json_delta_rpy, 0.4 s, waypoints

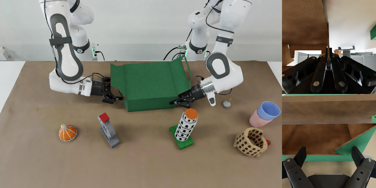R 461 -103 80, -10 92 -38, 99 10 -3, 87. L 520 154 68, 8 -84 -54, 100 9 0, 4. Camera 1045 -31 878, -58 3 -81, 2 100 2

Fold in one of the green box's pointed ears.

{"right": {"position": {"x": -21.6, "y": 32.7, "z": -0.6}, "rotation": {"roll": -0.8, "pitch": -1.6, "yaw": -0.2}, "grip": 0.99}, "left": {"position": {"x": -7.2, "y": 5.7, "z": -15.6}, "rotation": {"roll": 2.0, "pitch": -1.0, "yaw": 0.5}, "grip": 0.00}}
